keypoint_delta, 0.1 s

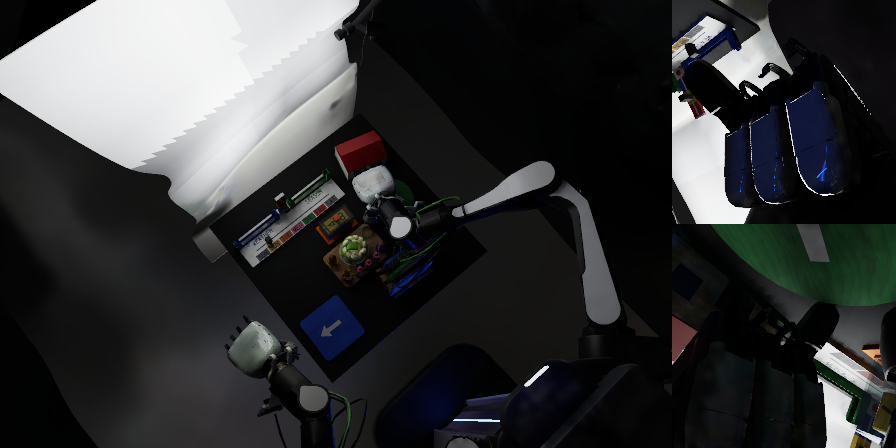R 72 1379 448, -52 85 -11, 21 0 -98, 26, tips 40 97 67, 43 45 73, 23 74 5, 38 72 -9, 49 71 -26. L -132 1232 104, 32 77 56, -86 0 51, 11, tips 34 -91 72, 34 -53 73, 17 -76 7, 31 -76 -4, 42 -79 -24. Camera 1392, 0 96 28, 100 0 0

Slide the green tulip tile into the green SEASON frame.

R503503501499501506501501496t500500500i500500500 L500500500496500502504500498t500501500i500499500m500500500l500500500
